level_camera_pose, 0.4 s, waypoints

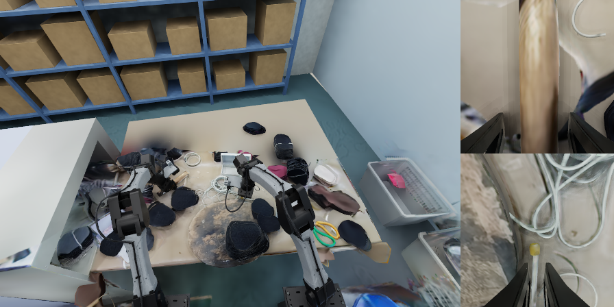R 44 860 468, -11 99 4, 25 -1 97, 15. L -337 880 548, 32 89 32, 73 -2 -68, 54. Camera 895, -2 76 65, 100 3 0
R511715367489599504525499597015 L416720387532589532573498432054

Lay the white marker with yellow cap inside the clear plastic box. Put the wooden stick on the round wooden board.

R513720366489599502527500596014 L417719388530589534574500433054
